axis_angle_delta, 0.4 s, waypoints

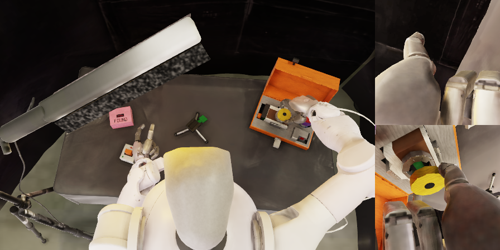R 497 -373 102, -3 20 -98, -99 -13 0, 51, tips -44 -73 200, -41 -136 198, -18 -80 97, 2 -80 89, 20 -86 80. L 408 192 136, 89 -45 6, 30 47 -83, 93, tips -55 53 197, -54 164 195, -16 78 99, 5 79 94, 23 83 83. Camera 9 25 1272, 34 2 -94, 3 -100 -1

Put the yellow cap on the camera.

right position: 0.8 -0.2 -0.6; rotation: -0.02 0.98 0.17 0.2; gripper: 4.2; thumb: 0.0 0.1 0.0; index: 0.0 0.0 0.0
left position: 0.0 0.0 0.0; rotation: -0.90 0.20 -0.38 0.3; gripper: 9.5; thumb: 0.0 0.0 0.0; index: 0.0 -0.1 0.0; middle: 0.0 0.0 0.0; ring: 0.0 0.0 0.0
